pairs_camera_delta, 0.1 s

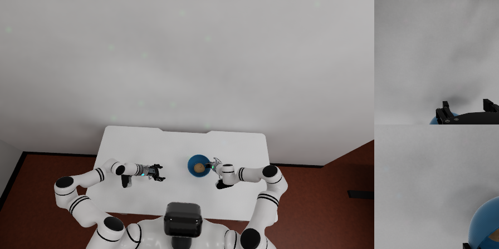R 142 244 1242, -15 5 99, -98 15 -16, 5. L -149 283 1159, 53 27 80, -28 -84 47, 62. Camera 1320, 0 -49 -87

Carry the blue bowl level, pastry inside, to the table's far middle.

R: position x=-36 y=-33 z=+17 rotation rx=+0.2 ry=+0.0 rz=+0.8 grip=-5 | L: rotation rx=+0.0 ry=+0.0 rz=+0.1 grip=+1
